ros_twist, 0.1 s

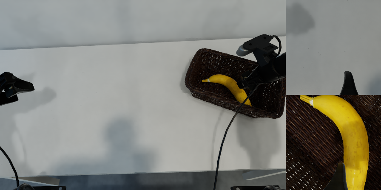R 338 -332 104, 33 9 -94, 42 -90 7, 59. L 252 315 202, 51 -27 -81, 21 -88 43, 55. Camera 12 -14 569, 52 3 -86, 0 -100 -4

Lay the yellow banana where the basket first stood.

right_twist: {linear: {x: 0.052, y: 0.018, z: -0.149}, angular: {x: 0.02, y: 0.03, z: -0.04}}
right_gripper: {position: 0.059}
left_twist: {linear: {x: 0.000, y: 0.000, z: 0.000}, angular: {x: 0.00, y: 0.00, z: 0.00}}
left_gripper: {position: 0.055}
